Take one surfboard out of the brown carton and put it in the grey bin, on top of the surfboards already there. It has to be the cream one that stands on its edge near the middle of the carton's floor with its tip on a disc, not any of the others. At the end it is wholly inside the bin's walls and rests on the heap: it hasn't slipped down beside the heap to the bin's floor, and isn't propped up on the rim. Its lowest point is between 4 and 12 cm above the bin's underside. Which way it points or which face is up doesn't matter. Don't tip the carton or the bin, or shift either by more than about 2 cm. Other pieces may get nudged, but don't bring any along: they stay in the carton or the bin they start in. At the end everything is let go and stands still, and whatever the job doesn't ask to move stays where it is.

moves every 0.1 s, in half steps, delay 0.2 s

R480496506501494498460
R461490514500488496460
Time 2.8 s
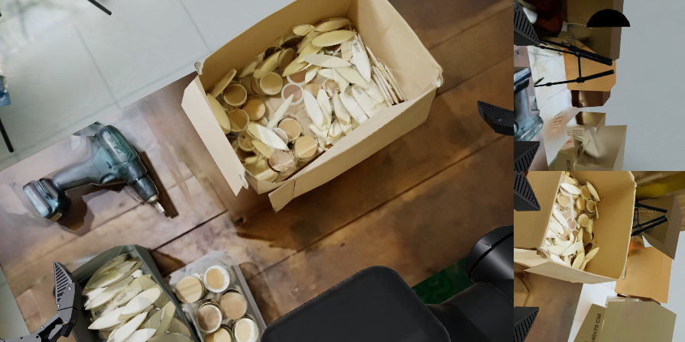C578 R588696335435558550562503578108e622709244 L406700264479526594597498523108e473714148

R429482523501476494460
R408478530501470492467e546458585
R390476532500462491483e546444610
R383474532499456487491
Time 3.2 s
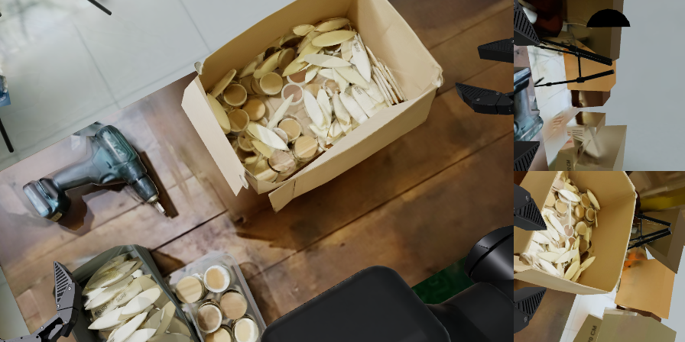C578 R575694339431560540551501586063e626704255 L406700264479526594597498523108e473714148

R386476526501454483500
R390480522504452482500
R408486515510454476500
R428490510514458473500
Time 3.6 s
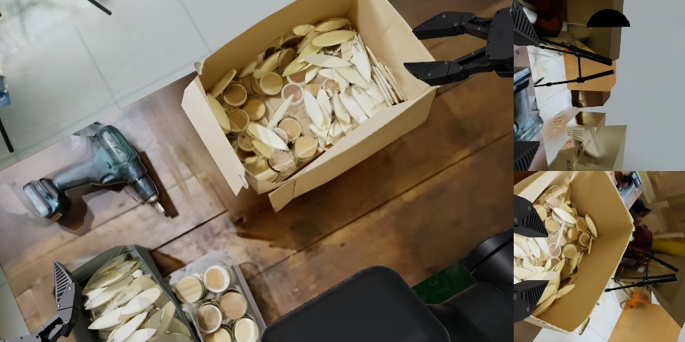C578 R552689344429568517520497598054e632691277 L406700264479526594597498523108e473714148

R437494503517458472500
R443496501517458472500
R450500495517458472500e506384551
R456502496517460472500e506362542
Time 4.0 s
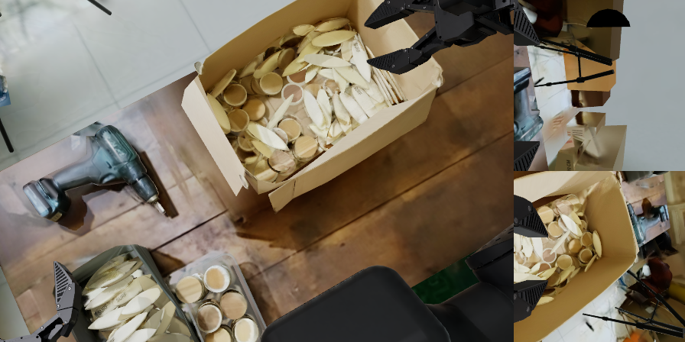C578 R538688345440580504487485598054e632673293 L406700264479526594597498523108e473714148

R469504497513466475500
R486502503511478481500
R475502498513472480500e450524544
R460506491516460479500
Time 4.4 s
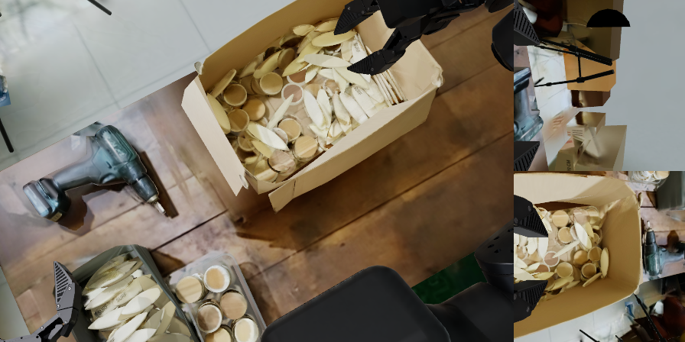C578 R532690344455589499462481590054e629658302 L406700264479526594597498523108e473714148

R454512491517456477500
R458526492515460476500
R456538492514462478500
R455576493509474484500e463508521
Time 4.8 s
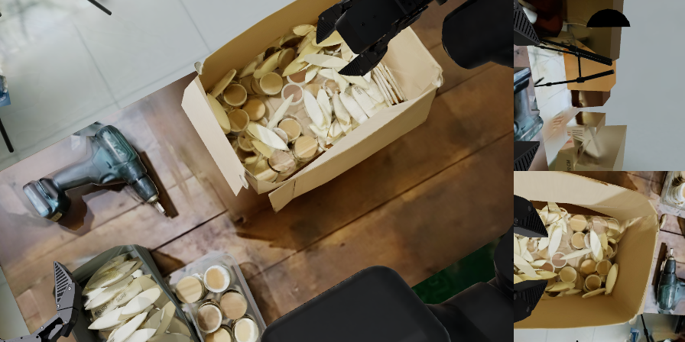C578 R525693342472596499435481573054e619663310 L406700264479526594597498523108e473714148

R455608493504484491500e475514511
R472626494502488490500
R478630495503490493500
R485618494501492494500
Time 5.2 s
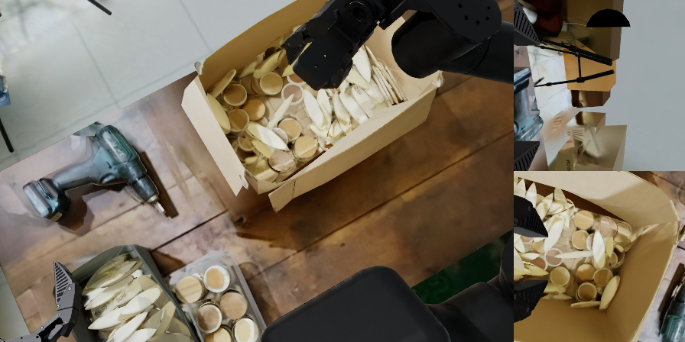C578 R517712342479598502423483562054e611667314 L406700264479526594597498523108e473714148

R488600493499492493500
R490570498500494496500
R493552495
R496532498501498498500
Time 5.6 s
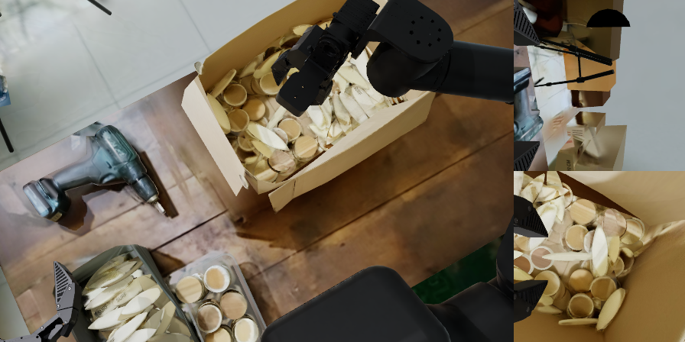C578 R514732342483599501419485557054e608673313 L406700264479526594597498523108e473714148

R497522497
R498510499
hold
hold
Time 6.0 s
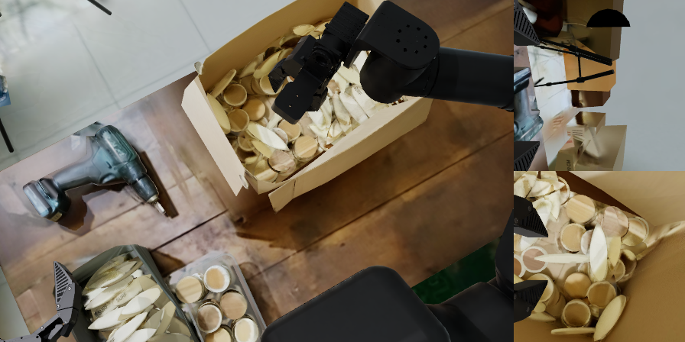C578 R513736342484599502419486557054e607675313 L406700264479526594597498523108e473714148

hold
R496522500500500500481
R490542502500500500481
R490560498498498499486
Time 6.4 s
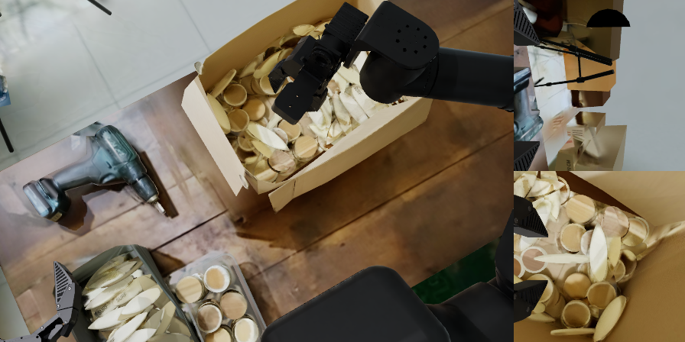C578 R513737342483599502419485557050e607676313 L406700264479526594597498523108e473714148

R490566498498498499495
R495556498
R495544498
R496526498
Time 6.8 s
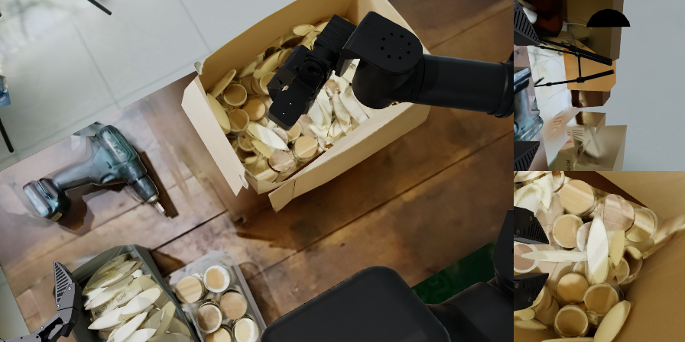C578 R511749342484599501419486556036e605679312 L406700264479526594597498523108e473714148

R497518497
R498512499500500500464
R498510499500500500464
R498506499500500500475
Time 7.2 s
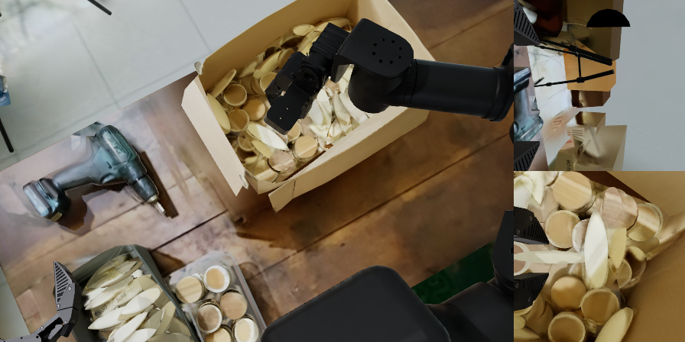C578 R510753342484599501419486556026e604681312 L406700264479526594597498523108e473714148

R498502499500500500494
hold
hold
R502486501
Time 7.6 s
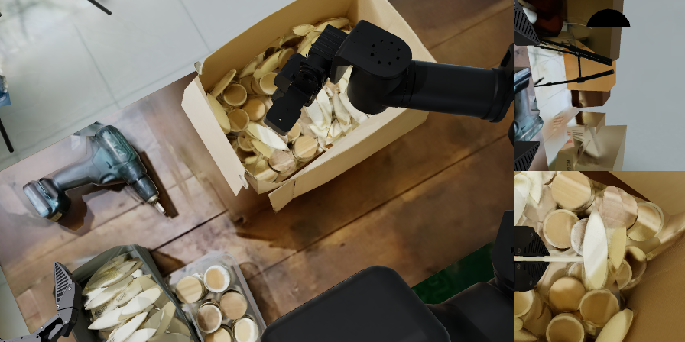C578 R510754342484599501419486556004e604681312 L406700264479526594597498523108e473714148

R504472500
R508444501
R509424504
R508420506
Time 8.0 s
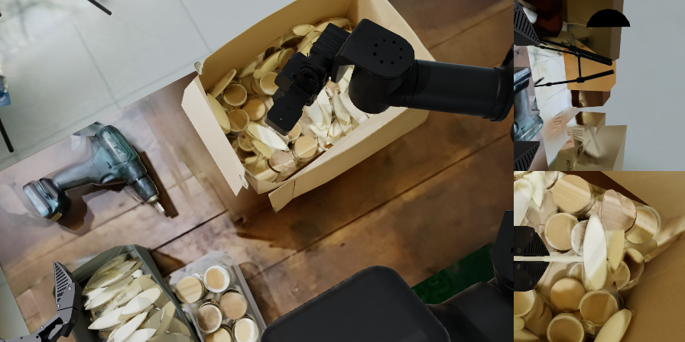C578 R511749341485599500418487556004e605679312 L406700264479526594597498523108e473714148

R509424504
R507444503
R504460506
R504480502
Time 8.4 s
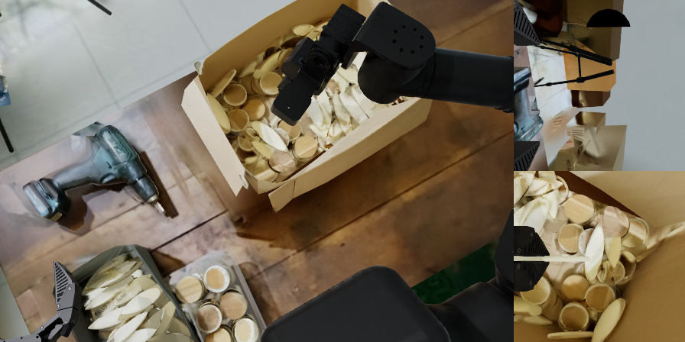C578 R513735342484599501419486556004e607675313 L406700264479526594597498523108e473714148

R501488503
R500496500
R499496502
R499496502
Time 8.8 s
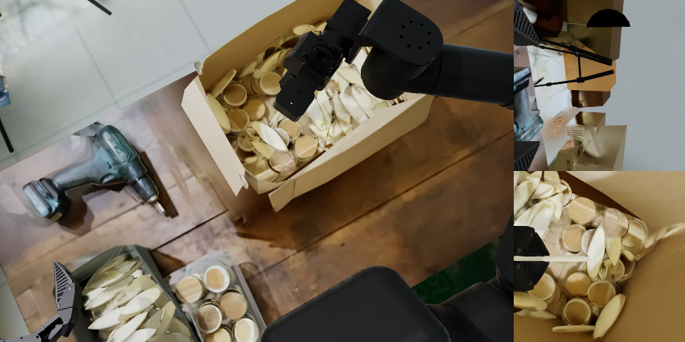C578 R513733342484599501419486556004e608673313 L406700264479526594597498523108e473714148

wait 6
R504478500
R509458500
R510426502502498501496
R514406502
R515384506503496503496
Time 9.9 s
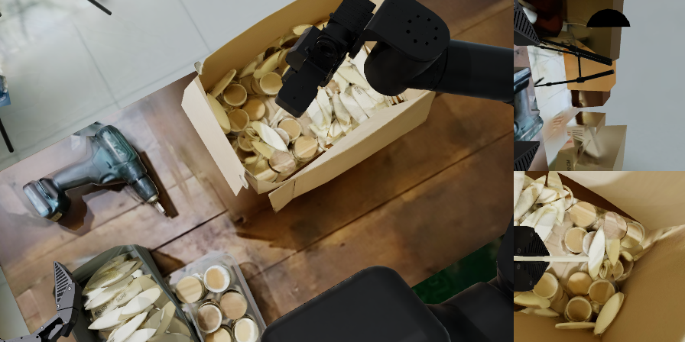C578 R515725341485599500418487556004e608670314 L406700264479526594597498523108e473714148

R517374505502496505496
R506372492504496506496e507444510
R494376478505496504496e494444513
R465418445505486509496
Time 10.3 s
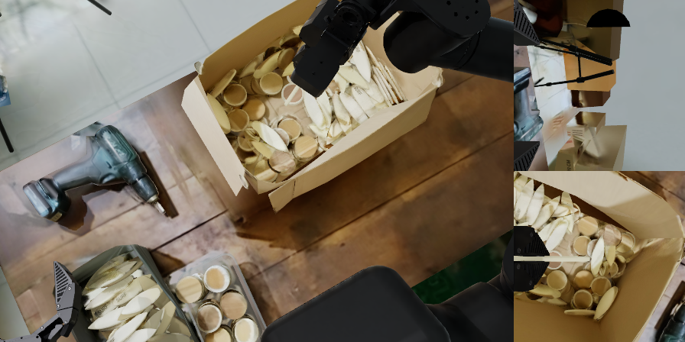C578 R518702340482598499417485554004e609664315 L406700264479526594597498523108e473714148

R436454417506476516496
R424492399503474514496
R420506399503476512496
R420516397501478512496e451502518
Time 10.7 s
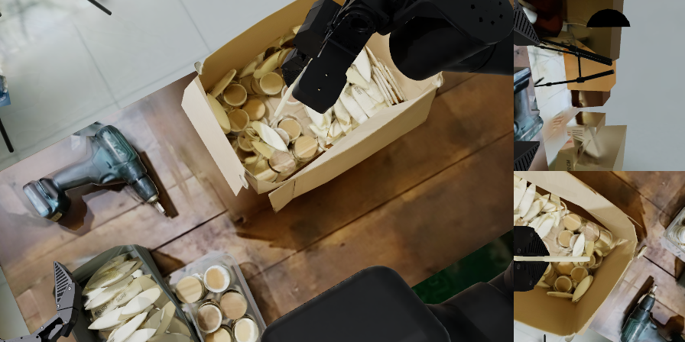C578 R508690326474597500413477543004e605659318 L406700264479526594597498523108e473714148

R421518396501478512496e444498517
R424514399504478511496
R421514396504476511496
R421516396501476512496
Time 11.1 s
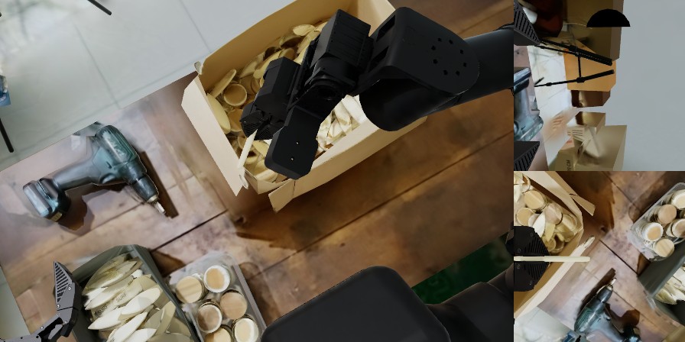C578 R491693306466594497410468530004e593661321 L406700264479526594597498523108e473714148

R423516396501478512496
R423516396501478512496e410508502
R422516394501476512496
R423514396504478511496
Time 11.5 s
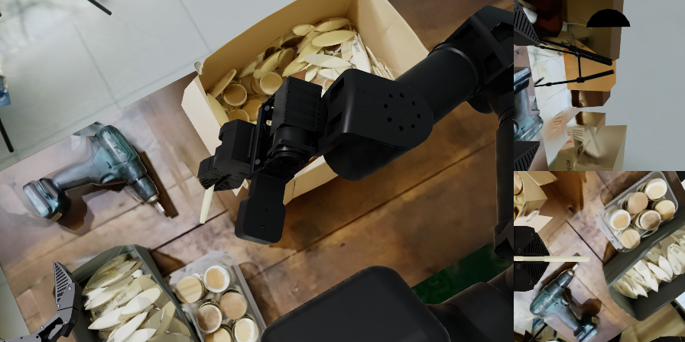C578 R474696286458591492410460516004e576664322 L406700264479526594597498523108e473714148

R424516399504478511496
R425518397501478512496
R424520399501478512496
R428540401503476512496
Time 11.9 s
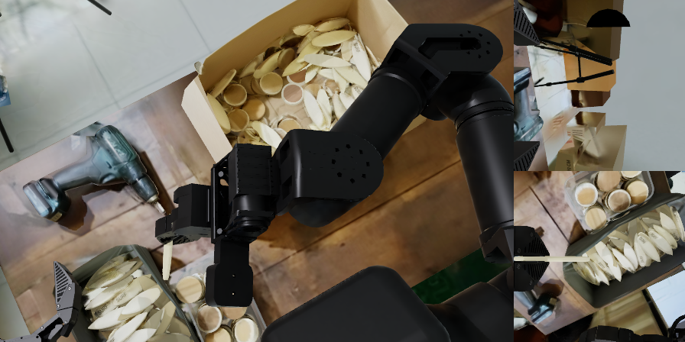C578 R458698266452587488412452502004e558666320 L406700264479526594597498523108e473714148

R432558407503474512496e440544463
R449588423501480507496e460556463
R458606436500486504496
R476604455499490502496
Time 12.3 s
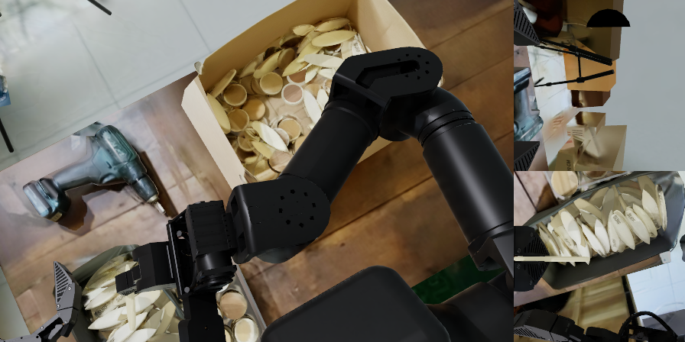C578 R443708248446582482419443487004e546672314 L406700264479526594597498523108e473714148

R488592468499492502496
R494570484
R499552487500496500496
R498530490
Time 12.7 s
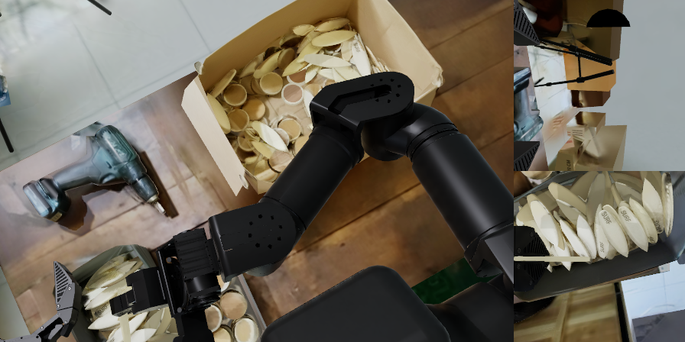C578 R439726242445581479421442482004e543680310 L406700264479526594597498523108e473714148

R501522494
R501510494
R502504495
R500502496
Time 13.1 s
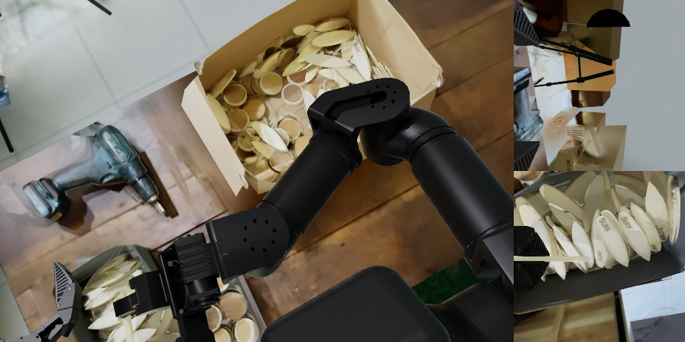C578 R439730241445581479421442482004e544682309 L406700264479526594597498523108e473714148

R502502496
R502502496
R502502496
R502502496
R502502496
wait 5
R500502500
R500504500
R500506500
R499506502
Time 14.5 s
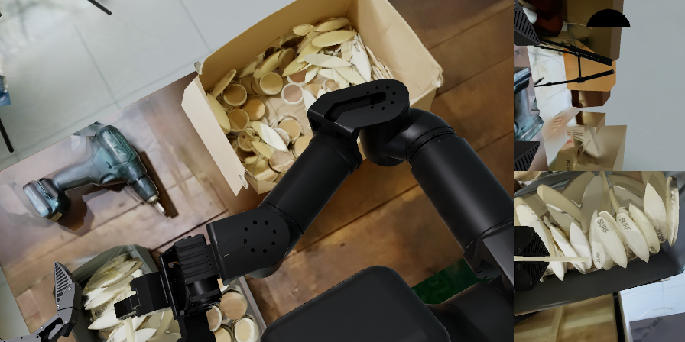C578 R439730241445581478421441481004e544682308 L406700264479526594597498523108e473714148

R499506502
R499506502
R499504502
R499504502
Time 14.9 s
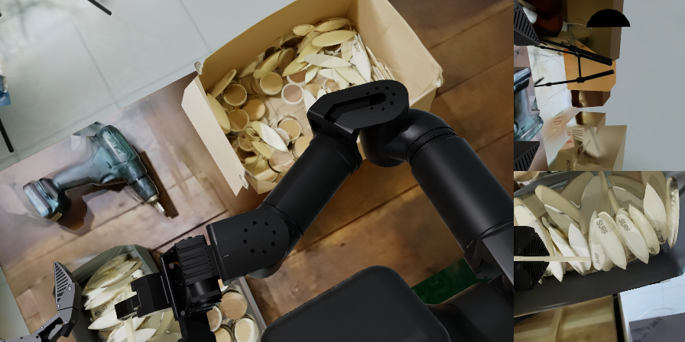C578 R439731240445581478421441481004e544683308 L406700264479526594597498523108e473714148

R499506502
R499508502
R499506502
R498506504
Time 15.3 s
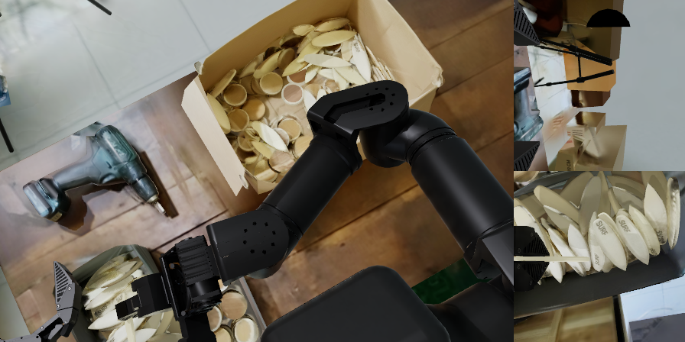C578 R439732240445581478421441481004e544683308 L406700264479526594597498523108e473714148

R498506504
R501506503
R501506503
R499506502
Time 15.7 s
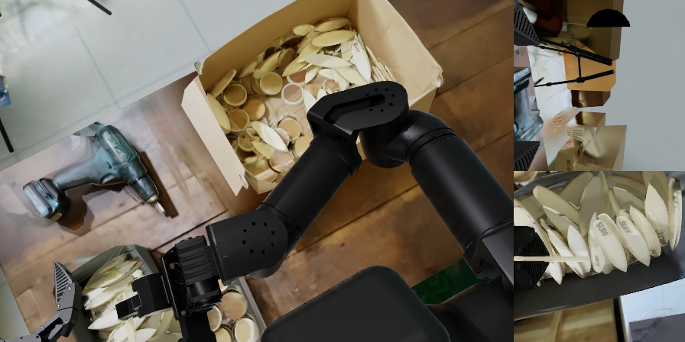C578 R439733240445581478421441481004e544683308 L406700264479526594597498523108e473714148

R499506502
R498506504e506512496
R499506502e506512496
R499506502
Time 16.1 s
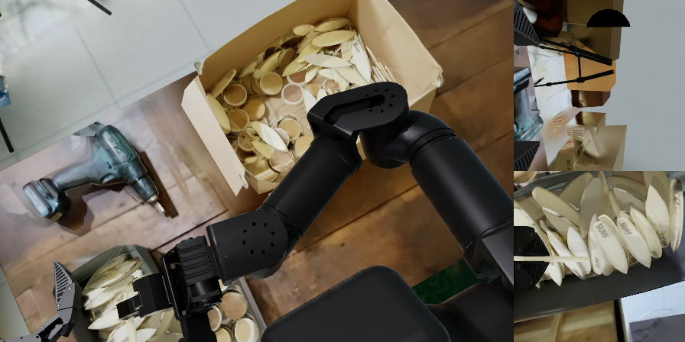C578 R439734240445581478421441481004e544684308 L406700264479526594597498523108e473714148

R498504504
R498504504
R498506504
R500506504
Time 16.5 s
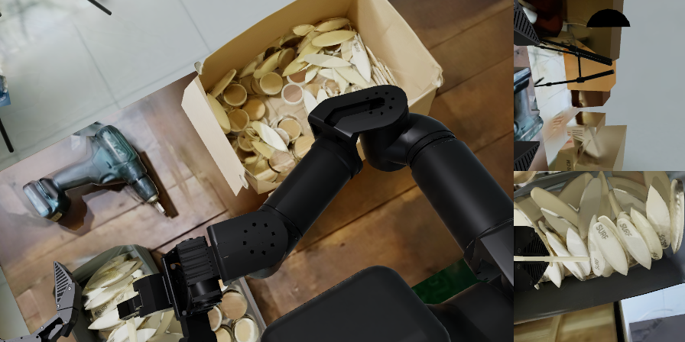C578 R439735240445581478421441481004e545685307 L406700264479526594597498523108e473714148

R501506503
R501508503
R501508503
R501508503
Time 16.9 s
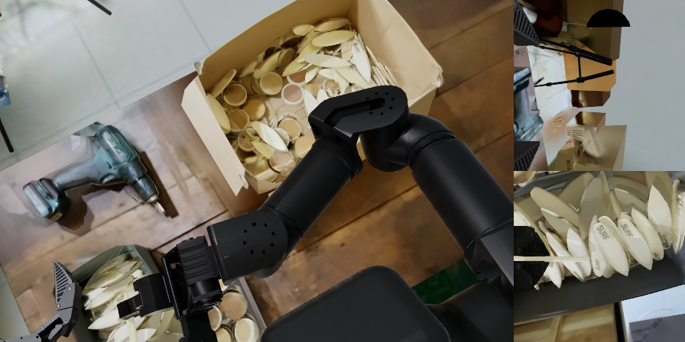C578 R439735240445580478422441481004e545685307 L406700264479526594597498523108e473714148

R501510503
R500500500500500500496
hold
hold
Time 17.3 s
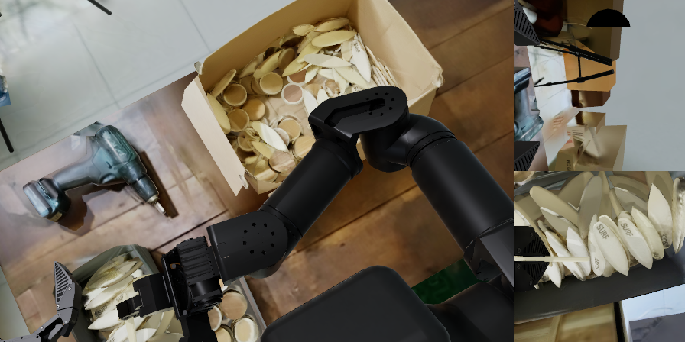C578 R438735240444580478422440481004e545686307 L406700264479526594597498523108e473714148

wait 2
R500498500500500500518
R500494500500500500518
R499484502500500500515
R501476503500500500506
R502446505
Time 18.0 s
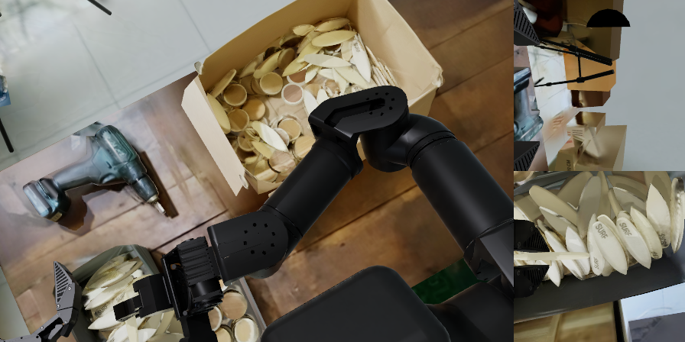C578 R439734240445580478422441481020e545685307 L406700264479526594597498523108e473714148

R504422506
R503402508501502503524
R504396506501500503524
R501414503501500503518e491478505
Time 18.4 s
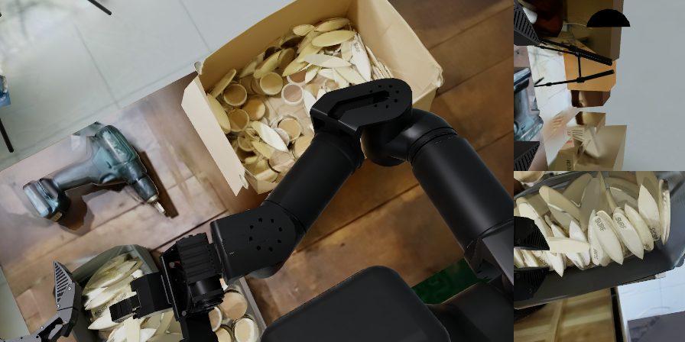C578 R441722241446581478421442481027e544681309 L406700264479526594597498523108e473714148

R500434504501500503507e492486503
R500466500
R498486499
hold
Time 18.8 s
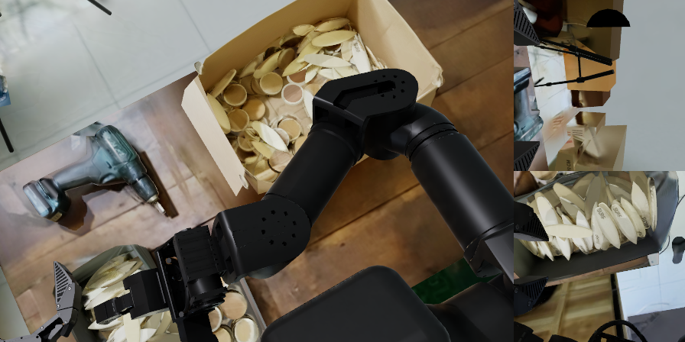C578 R441709242445581478422441481045e542677310 L406700264479526594597498523108e473714148

hold
hold
hold
hold
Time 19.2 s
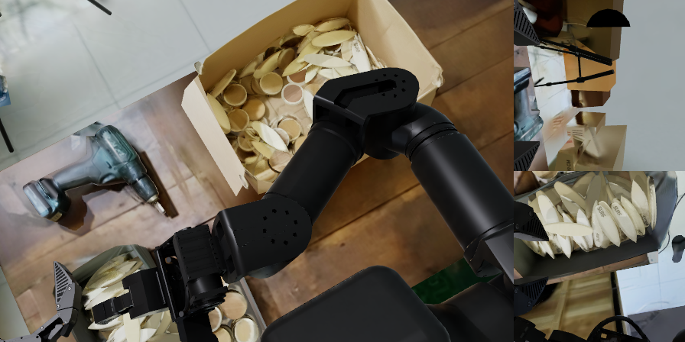C578 R441709242445580478422441481045e542677310 L406700264479526594597498523108e473714148

hold
hold
hold
hold
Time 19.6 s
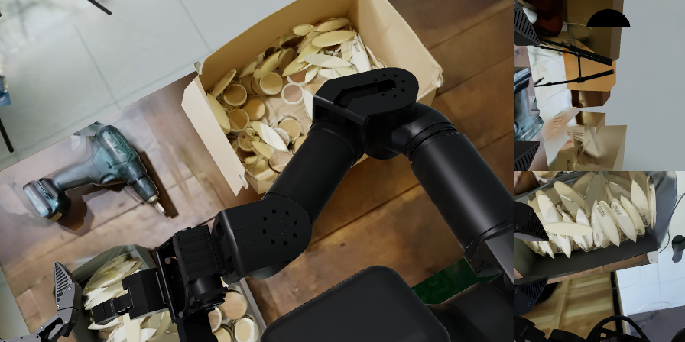C578 R441709242445580478422441481045e542677310 L406700264479526594597498523108e473714148

hold
hold
hold
hold
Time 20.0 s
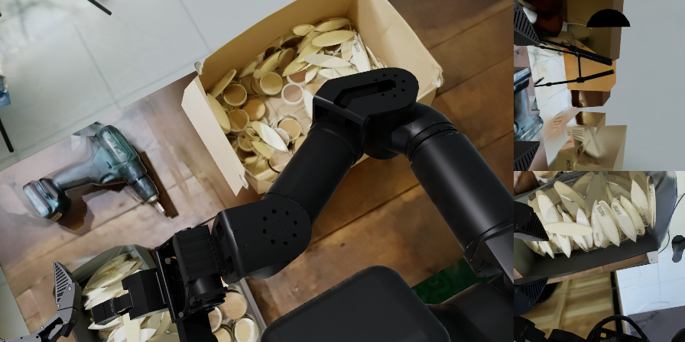C578 R441709241445580478422441481045e542677310 L406700264479526594597498523108e473714148

done
